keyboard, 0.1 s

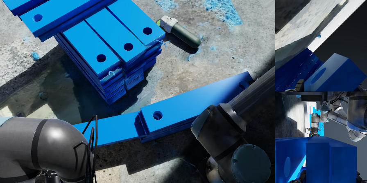R 491 918 444, -95 -4 -32, 4 -100 1, 69. L -361 977 179, -25 1 97, -68 -71 -17, 76. Camera 1100, 0 91 42, 100 0 0

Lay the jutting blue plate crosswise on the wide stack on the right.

R> a3 s1 x41 L> a3 s2 x1
